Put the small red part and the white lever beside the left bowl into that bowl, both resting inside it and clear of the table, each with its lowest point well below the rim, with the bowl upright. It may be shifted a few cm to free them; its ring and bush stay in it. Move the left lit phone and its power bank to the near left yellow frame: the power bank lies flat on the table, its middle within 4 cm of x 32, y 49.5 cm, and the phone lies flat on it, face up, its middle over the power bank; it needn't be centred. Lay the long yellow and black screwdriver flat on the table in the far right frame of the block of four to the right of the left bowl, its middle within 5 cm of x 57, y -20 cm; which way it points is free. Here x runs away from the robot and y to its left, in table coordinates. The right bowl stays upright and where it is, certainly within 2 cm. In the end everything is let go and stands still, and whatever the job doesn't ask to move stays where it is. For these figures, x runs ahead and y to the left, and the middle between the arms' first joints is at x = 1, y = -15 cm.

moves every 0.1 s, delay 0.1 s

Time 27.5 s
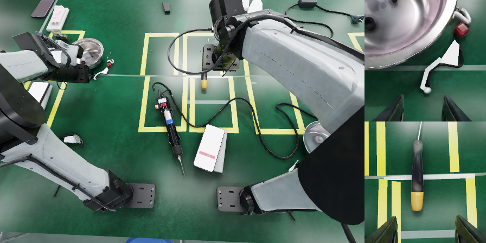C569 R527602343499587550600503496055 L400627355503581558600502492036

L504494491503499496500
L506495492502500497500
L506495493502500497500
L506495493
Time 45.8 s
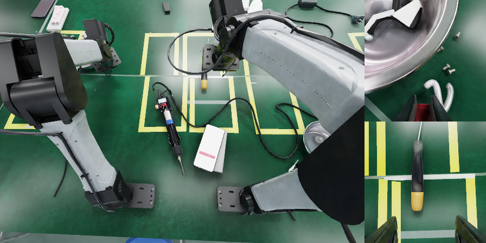C569 R527602343499587550600503496056 L414628374460576551582505556014

L505451508510500502500
L506466505507500501500
L506471503506500501500
L506471503506500501500
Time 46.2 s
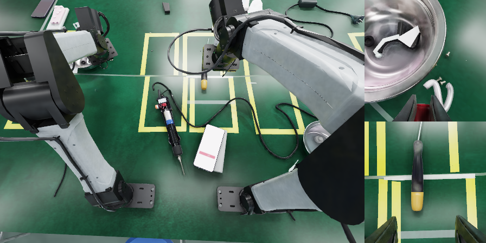C569 R527602343499587550600503496056 L414623375460575553582504557014

L506470504507500501500
L505472504506500501500
L504479502505499501500
L501490501
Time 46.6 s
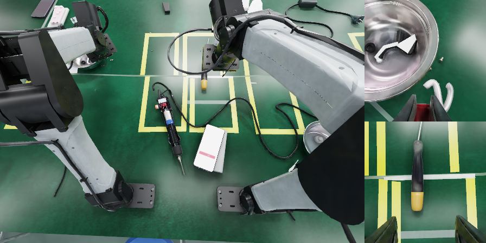C569 R527602343499587550600503496056 L415617376460572557583501556014

hold
L498503499
L498502499
L498502499
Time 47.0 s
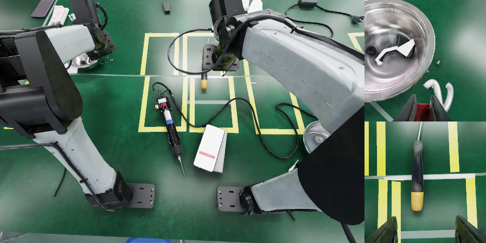C569 R527602343499587550600503496056 L416615377460571558582500557014

L499503500
L499503500
L500503500
L500503500
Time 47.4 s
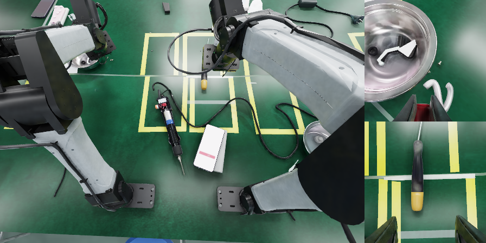C569 R527602343499587550600503496056 L415615377459571558582501557014

L500503500
L500503500
L500503500
L500503500
L500503500
L500503500
L500503500
L500503500
L486503504498503499500
L472502509497506498500
L475502510497506498500
L467506509496507498500
L467508511495509497500
